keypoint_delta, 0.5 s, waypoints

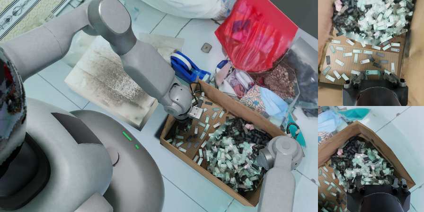R 353 1153 114, 7 100 2, 27 0 -96, 69. L 122 1272 267, 22 97 -10, -39 -1 -92, 32. Camera 1355, 0 96 27, 100 0 0

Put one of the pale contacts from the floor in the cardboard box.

R500500500499500504501500496 L516562500504501514493500494
